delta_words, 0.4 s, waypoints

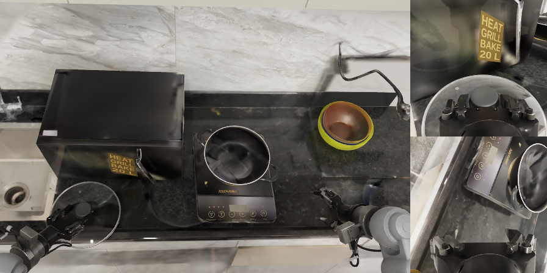R 396 1079 439, -27 82 51, -38 -58 72, 86. L -322 1163 444, 45 47 76, 86 0 -51, 53. Camera 1250, 4 85 53, 100 -5 0

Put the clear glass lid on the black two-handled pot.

R right 0 open 1 L right 145 up 63 near 25 cw 27 tipleft 2 close 19
